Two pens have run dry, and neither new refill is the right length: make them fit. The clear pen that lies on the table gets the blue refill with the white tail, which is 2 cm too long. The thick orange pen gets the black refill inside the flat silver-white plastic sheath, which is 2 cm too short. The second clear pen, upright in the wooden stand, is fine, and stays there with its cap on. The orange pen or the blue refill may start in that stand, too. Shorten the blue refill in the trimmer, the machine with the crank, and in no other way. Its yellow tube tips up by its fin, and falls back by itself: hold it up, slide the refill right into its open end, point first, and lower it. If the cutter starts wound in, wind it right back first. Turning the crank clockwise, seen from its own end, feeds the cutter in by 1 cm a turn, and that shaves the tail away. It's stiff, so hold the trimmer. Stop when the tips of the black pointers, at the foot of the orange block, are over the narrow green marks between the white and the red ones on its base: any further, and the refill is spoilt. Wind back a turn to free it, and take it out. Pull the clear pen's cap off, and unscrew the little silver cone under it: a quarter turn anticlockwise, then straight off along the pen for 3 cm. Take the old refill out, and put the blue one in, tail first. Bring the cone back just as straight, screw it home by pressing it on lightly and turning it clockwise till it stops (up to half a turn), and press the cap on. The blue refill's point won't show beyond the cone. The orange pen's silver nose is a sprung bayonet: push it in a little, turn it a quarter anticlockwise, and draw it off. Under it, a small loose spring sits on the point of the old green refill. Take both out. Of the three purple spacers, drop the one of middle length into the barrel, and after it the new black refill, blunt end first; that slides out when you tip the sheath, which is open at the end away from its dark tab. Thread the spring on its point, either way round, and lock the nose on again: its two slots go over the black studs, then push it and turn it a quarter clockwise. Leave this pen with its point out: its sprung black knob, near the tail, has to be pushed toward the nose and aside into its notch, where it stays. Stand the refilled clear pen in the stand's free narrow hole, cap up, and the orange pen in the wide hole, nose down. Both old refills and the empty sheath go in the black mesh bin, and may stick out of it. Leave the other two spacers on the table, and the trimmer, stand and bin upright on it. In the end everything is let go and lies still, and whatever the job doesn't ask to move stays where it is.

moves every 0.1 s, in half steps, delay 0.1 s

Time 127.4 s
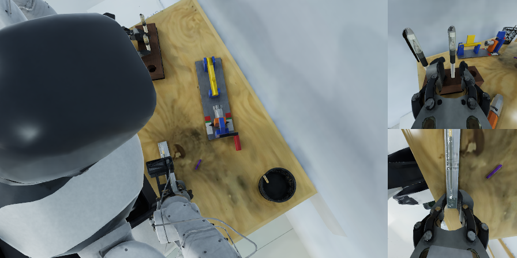C581 R486839261491594533596500526024e535731193 L467819361600499503503500400031e385743378

R541456464498516499490 L420498488508510521500
R566482440498526499490 L446510481513516539500
R577498425498530499490 L472508485516518543500e472418530
R576498427498530499490 L486510482518520544500e478422524
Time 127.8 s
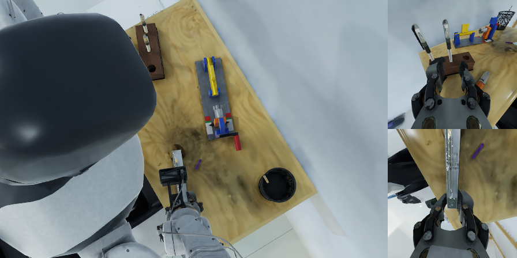C581 R496834251495594534599501512024e529722179 L454821357597523493491508401031e379732382

R580500425497530498490e423468405 L490508486519518542500
R581500426498530496490e416474415 L491506485519518542500
R581500426498532496490 L489508484518520544500
R580500425497530498490 L491506485518520544500
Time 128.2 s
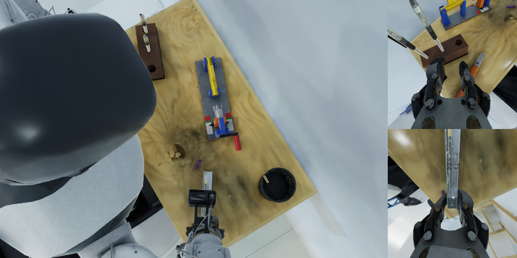C581 R511834236502595532600501491024e516716163 L451825354582556486473515405031e377718386

R565496444487524499490 L491506485519520542500
R551492463477518502490 L494506482517520541500
R529484495474508505490 L496506483519520542500
R517484511469502504490 L496504483520520540500
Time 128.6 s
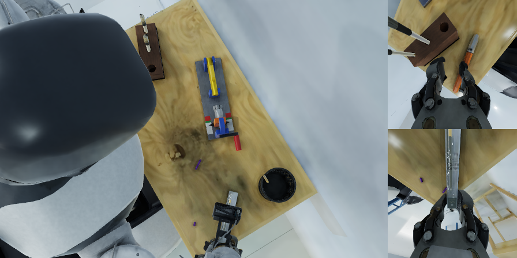C581 R521833226503599516597501478024e513715161 L447829350554583485453515413031e377713387

R508470529468498506490 L497504482518520539500
R508458533467496508490 L497506482517520541500
R512452538468496506490 L499506483515520540500
R515452537466498505490 L500508481516518538500
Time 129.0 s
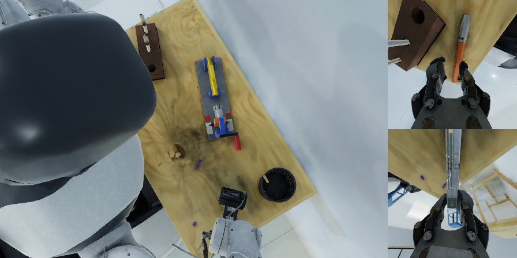C581 R521826230496599490597502478024e526715172 L443831347522597491437507423031e382718388

R511470523482498503490 L501506484513516532500
R508490510 L502504485510514525500
R497486475 L502504497508508517500e523538493
R491474457 L503502495504504509500e511526493
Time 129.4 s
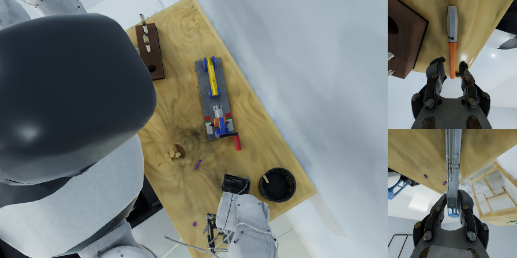C581 R522821231495598482598501479024e530714177 L443833345502600499429501430031e389728388

R488468450 L498502499
R487468452
R487468452
R487470452
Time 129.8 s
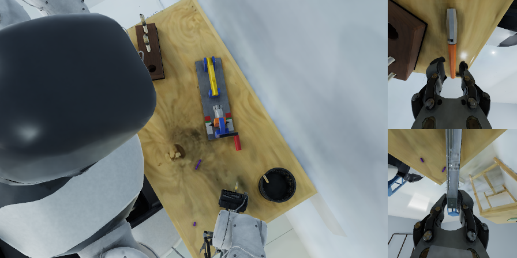C581 R520815221495598482598501479024e517714164 L443833344500600499429500430031e390730387

R488508450518502494490
R487544449531502491490
R474564439534506495490
R479570440536506494490
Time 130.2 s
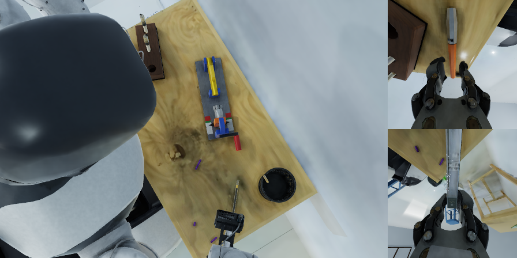C581 R518821212501600503598500481024e494714152 L443833344500600499429500430031e390730387

R480552438524506496490
R481532443510504499490e453478492
R486524454510502499490e470480495
R489524453509502496490
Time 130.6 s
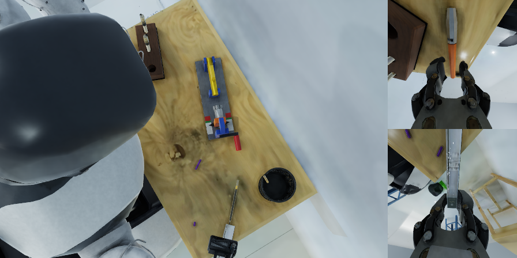C581 R515829203503598518598500479024e478711148 L443833344500600499429499430031e390730387

R488496448498502499490
R484468450488500504490
R497472475492500502490
R500490496
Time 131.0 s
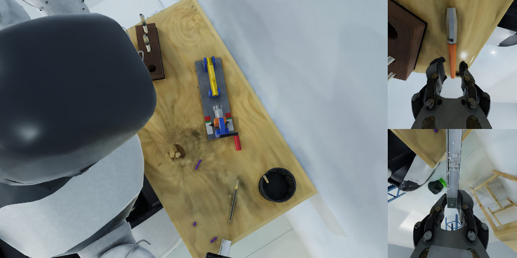C581 R513827194503599514598501479024e473707147 L443833344500600499429499430031e390730387

hold
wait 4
R528474522487494499490 L500522500
R560448544475486499490 L500544500
R582436569475480494490 L497540498
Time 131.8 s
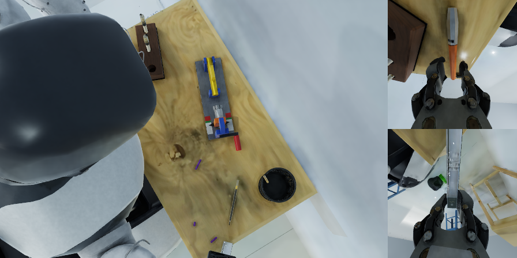C581 R518822197501600504598500482024e479709148 L443837345500600499429500430031e391732387

R583436568474480493490 L497526498
R580436568475480494490 L501512498
R581436567475480494490 L501504498
R582436565473480495490
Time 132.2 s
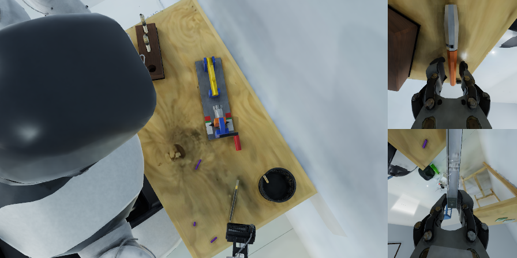C581 R533809209504599483600496496024e502712155 L443840345499600499429499430031e392734386

R583436563473480495490
R583436563473480495490
R583436563471482494490
R591428559465480492490e607380654
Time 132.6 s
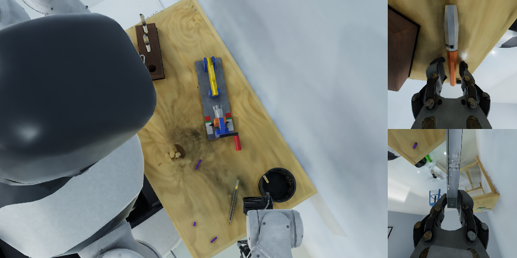C581 R546797221506593464599497510024e526706175 L443840344500600499429499430031e392734386

R594426561466478491490
R577442566463478491490
R563454570460476492490e526422693
R539474559464478494490
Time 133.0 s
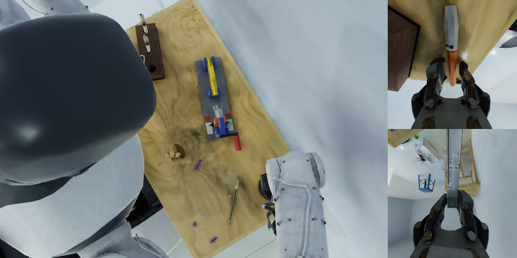C581 R560786234517580443596499527024e539688207 L443840344500600499429499430031e392734386

R524486548471482494490
R509500531479488499490e489486597
R506500520488492497490e485484573
R507496507493496496490
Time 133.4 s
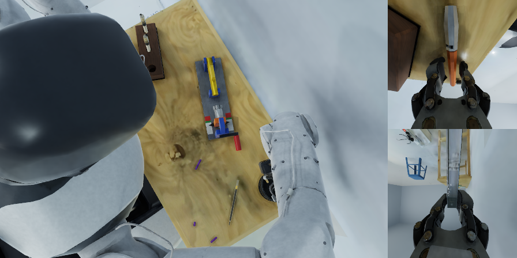C581 R563784241524570433593502536024e539683229 L443840344500600499429499430031e392734386

R506496501
R504498500
R503498502
R503498502
hold
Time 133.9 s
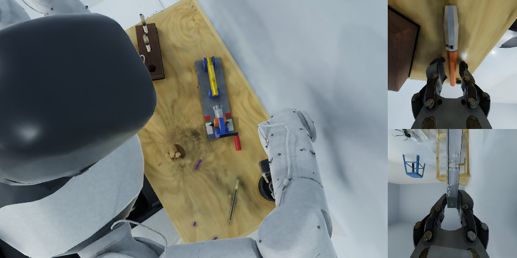C581 R564784242525569433593501536024e538683233 L443840344500600499429499430031e392734386

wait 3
R493536515
R487574529
R482590533
R484584533e491552572
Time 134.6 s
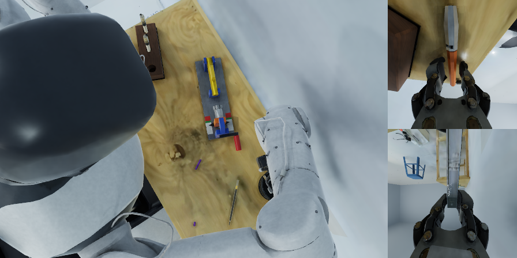C581 R562795246526569433593500536024e538689240 L443840344500600499429499430031e392734386

R488570528e483536569
R495552520
R495534511
R495524508
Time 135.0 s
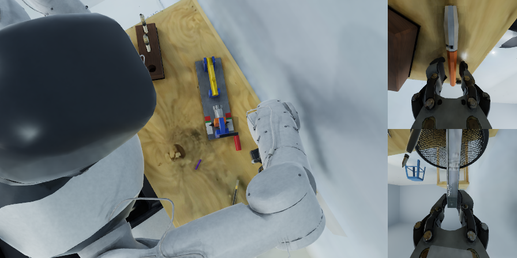C581 R560806251526569433593501536024e536697250 L443840344500600499429499430031e392734386

R497514505e486498527
R497506501e486492522
R506496499
hold
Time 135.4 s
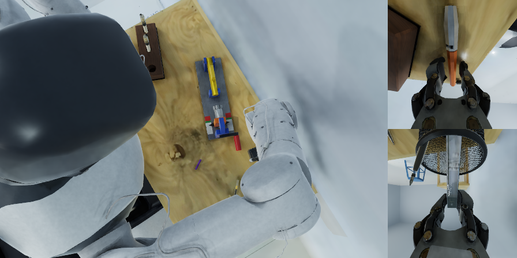C581 R560808252526569433593501536024e535698253 L443840344500600499429499430031e392734386

hold
hold
R497502501502500501520 L500500500500500500469
R497502501502500501520 L500500500500500500469
R500500500500500500516 L500500500500500500482
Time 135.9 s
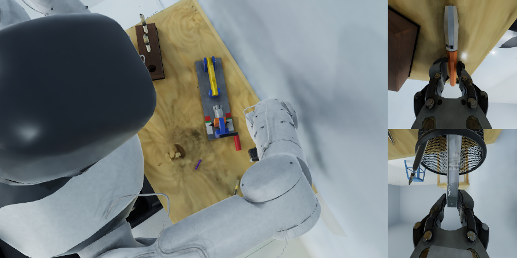C581 R560808252525570433593501536040e535697253 L443840344500600499429499430018e392734386

L500500500500500500483
L500500500500500500483
L500500500500500500483
hold
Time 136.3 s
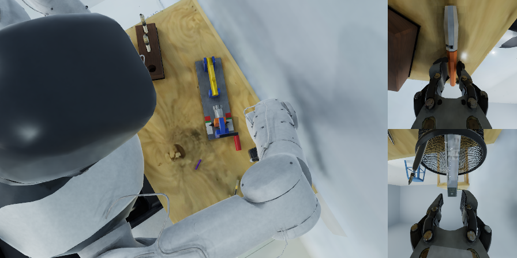C581 R560808252525570433593501536042e535696253 L443840344500600499429499430018e391733386

R482468524503502502500 L504466498497500498490
R466436547508504503500 L508432495496500495490
R443444566520506503500 L537438478482500479490
R421466566528510504500e475436506 L562460456467500466490
